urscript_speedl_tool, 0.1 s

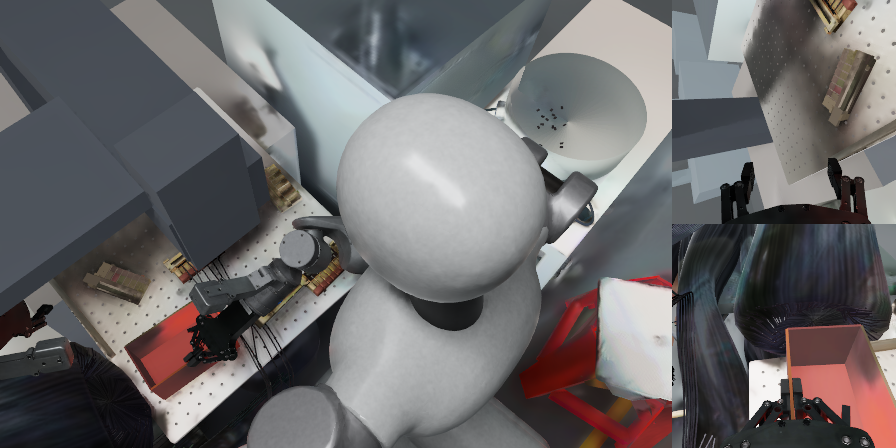R -233 972 244, -72 41 -56, -61 0 79, 3. L -489 920 340, 19 52 83, 10 83 -54, 70. Camera 1085, 0 89 45, 100 0 0

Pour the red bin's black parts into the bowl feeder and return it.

speedl(in_tool([-0.046, 0.004, 0.028, 0.00, 0.00, 0.00]), a=5) # right
rq_move(255) # right
speedl(in_tool([0.000, 0.000, 0.000, 0.00, 0.00, 0.00]), a=5) # left
rq_move(1) # left
